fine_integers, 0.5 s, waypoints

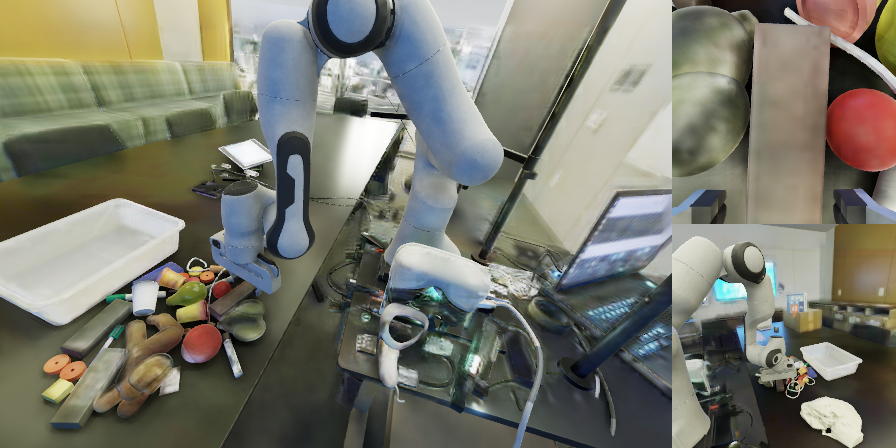R 396 193 38, -1 1 -100, 97 -23 -1, 59. Camera 99 640 587, 16 -83 -54, -95 -28 14
39571,19323,3807,-24554,-19364,83,5927

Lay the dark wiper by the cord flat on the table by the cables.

39670,19457,2119,-24667,-19314,20,5902
